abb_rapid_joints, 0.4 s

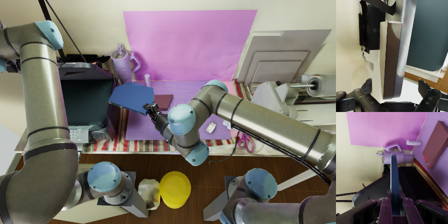R joints 142 -103 114 6 102 95, 249 147 334, 73 61 -31, -24 -19 -95, 16. L joints 112 -107 94 -105 -81 -75, 364 647 483, 36 32 -87, -90 -12 -42, 88. Camera -192 32 974, 55 4 -83, 5 -100 -2
T_ROB_R: MoveAbsJ [142.1,-102.8,114.0,6.5,101.6,94.7], vmax, fine, tool0;
T_ROB_R: g_MoveTo 16.4;
T_ROB_L: MoveAbsJ [112.1,-107.3,93.7,-104.8,-80.7,-75.5], vmax, fine, tool0;
T_ROB_L: g_MoveTo 87.6;

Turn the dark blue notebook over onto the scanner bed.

T_ROB_R: MoveAbsJ [142.0,-102.3,113.8,6.2,101.3,94.6], vmax, fine, tool0;
T_ROB_R: g_MoveTo 0.2;
